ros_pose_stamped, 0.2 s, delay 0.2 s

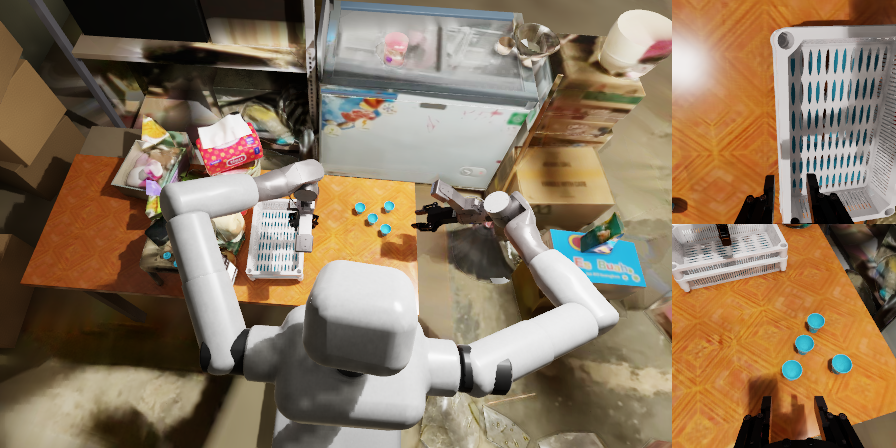R 475 -192 172, 18 72 -67, 97 -24 0, 40. L 435 160 135, -1 14 -99, -7 99 14, 29. Camera -125 30 1257, 46 2 -89, 7 -100 1
right_pose: {position: {x: 0.4747, y: -0.1918, z: 0.1716}, orientation: {x: -0.719, y: -0.563, z: -0.321, w: 0.251}}
right_gripper: {position: 0.0402}
left_pose: {position: {x: 0.4355, y: 0.1604, z: 0.1353}, orientation: {x: 0.034, y: -0.997, z: -0.071, w: 0.003}}
left_gripper: {position: 0.0291}

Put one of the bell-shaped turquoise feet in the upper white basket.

right_pose: {position: {x: 0.4748, y: -0.1916, z: 0.1716}, orientation: {x: -0.719, y: -0.563, z: -0.321, w: 0.251}}
right_gripper: {position: 0.0403}
left_pose: {position: {x: 0.4407, y: 0.1631, z: 0.1435}, orientation: {x: 0.096, y: -0.995, z: -0.041, w: -0.003}}
left_gripper: {position: 0.0297}
